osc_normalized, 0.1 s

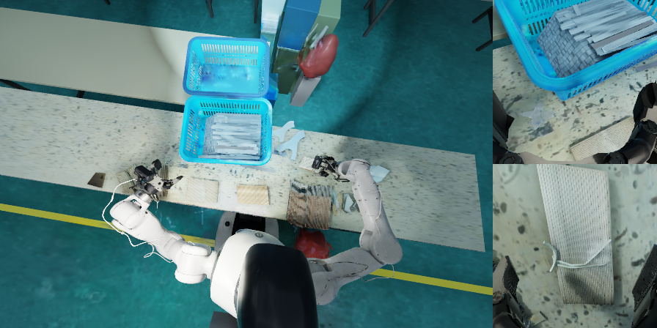R 522 -326 80, 20 37 -91, 96 -23 12, 113. L 355 444 292, 88 -39 -28, -40 -92 2, 120. Camera 299 81 1013, 17 3 -98, 15 -99 0

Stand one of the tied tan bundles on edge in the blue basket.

[0.000, -0.004, -0.020, -0.009, 0.005, 0.022, -0.86, 0.000, 0.000, 0.000, 0.000, 0.000, 0.000, -1.00]
